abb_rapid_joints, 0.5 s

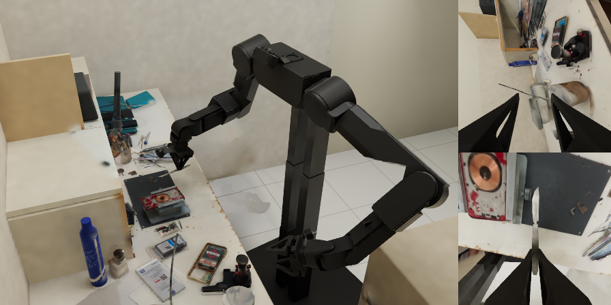R joints 13 32 5 -109 -30 -11 84, 373 -325 121, 12 1 -99, 6 -100 0, 10. L joints -17 -73 -36 95 -42 30 21, 392 333 215, 60 -72 -34, -21 26 -94, 54. Torso joints 0. Base. Camera 1019 1112 1261, -43 -70 -56, -85 52 0
T_ROB_R: MoveAbsJ [12.9,32.1,5.0,-108.9,-29.7,-10.6,84.1], vmax, fine, tool0;
T_ROB_R: g_MoveTo 9.7;
T_ROB_L: MoveAbsJ [-16.8,-72.9,-36.0,94.6,-41.7,30.4,21.4], vmax, fine, tool0;
T_ROB_L: g_MoveTo 53.7;
Set_torso [0.0];
Set_base [0.0,0.0,0.0];

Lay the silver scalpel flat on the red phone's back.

T_ROB_R: MoveAbsJ [1.3,26.2,16.3,-105.4,-22.8,-23.9,88.5], vmax, fine, tool0;
T_ROB_R: g_MoveTo 0.0;
T_ROB_L: g_MoveTo 53.8;
